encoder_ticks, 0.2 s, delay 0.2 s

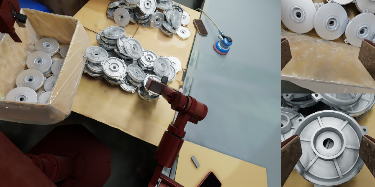R joints 146 -86 -109 -64 31 79 -2, 604 -147 130, 51 36 -78, 40 -90 -16, 62. L joints 31 62 -55 -113 -75 134 -21, 334 408 221, -2 -2 -100, -70 -71 2, 74. Camera 199 -193 759, 44 11 -89, 60 -77 20
3705,1068,812,1318,2403,2952,2024,62,2399,2754,1423,766,1191,3569,1805,74

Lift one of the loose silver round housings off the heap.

3704,1058,803,1361,2400,2910,2012,61,2390,2735,1442,764,1174,3550,1800,74
